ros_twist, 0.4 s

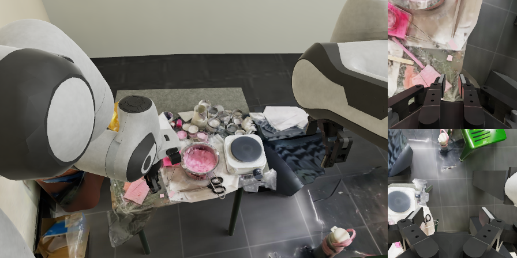R 323 -246 344, -4 -2 -100, -100 -3 5, 85. L 406 136 94, 0 0 -100, -95 -33 0, 22. Camera -61 41 870, 65 -4 -76, -7 -100 -1

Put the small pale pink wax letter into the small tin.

right_twist: {linear: {x: 0.000, y: 0.000, z: 0.000}, angular: {x: 0.00, y: 0.00, z: 0.00}}
right_gripper: {position: 0.085}
left_twist: {linear: {x: 0.005, y: -0.007, z: -0.037}, angular: {x: -0.01, y: -0.01, z: 0.02}}
left_gripper: {position: 0.022}
